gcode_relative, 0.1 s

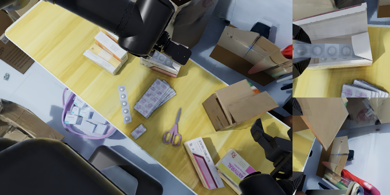R 477 -326 135, 77 24 -59, 29 -96 0, 94. L 504 149 95, 27 16 -95, -96 -2 -28, 27. Camera 177 -41 756, 23 15 -96, 54 -84 0

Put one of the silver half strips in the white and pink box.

T2 G91 G1 X0.0 Y1.4 Z-5.7 A-1.1 B-0.4 C0.0 S16.5
